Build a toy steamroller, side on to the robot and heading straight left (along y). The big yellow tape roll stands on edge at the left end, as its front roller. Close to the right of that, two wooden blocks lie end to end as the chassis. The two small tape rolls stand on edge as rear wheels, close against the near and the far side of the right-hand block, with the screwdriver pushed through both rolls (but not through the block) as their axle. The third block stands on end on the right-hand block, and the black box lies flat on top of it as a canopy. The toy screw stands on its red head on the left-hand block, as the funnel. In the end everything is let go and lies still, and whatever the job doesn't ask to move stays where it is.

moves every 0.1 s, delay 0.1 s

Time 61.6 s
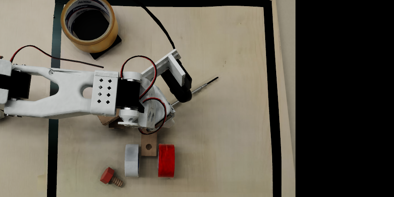C582 R510628265529596497448518584025

R500502505
R500502504
R499502504
R499501503
hold
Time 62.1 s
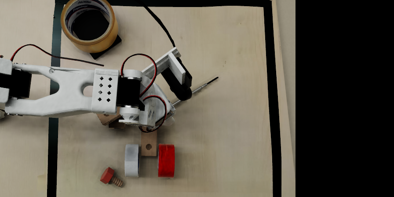C582 R510628266529596497448518584025

hold
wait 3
R501508501500500501500
R502515502
R503513496500502501491
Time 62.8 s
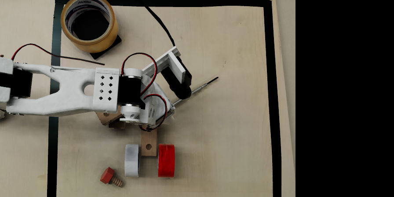C582 R509630267527596498448517584025

R504507490500504500491
R504501491500503499494
R502500496
R500500496500501500484
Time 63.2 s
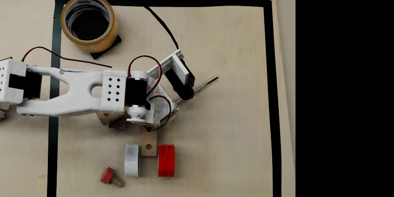C582 R511633267528596498448517584016

R500500496500501500484
R500500496500502500493
R500500496500502500494
R499500496500501500494
